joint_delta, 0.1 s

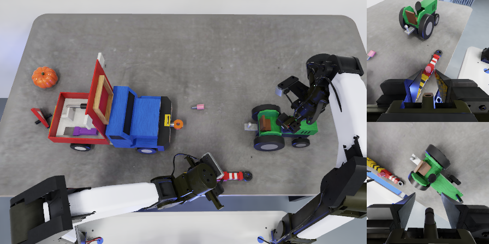R joints -7 100 91 -84 -4 -43, 302 -330 146, -9 7 -99, 57 -81 -11, 64. L joints -71 100 54 1 -9 -6, 173 -112 70, 35 -61 -71, -87 -49 0, 33. Camera 9 -5 835, 41 -1 -91, -1 -100 1

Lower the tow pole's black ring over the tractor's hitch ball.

R507480476505494627499 L494459486469493493501
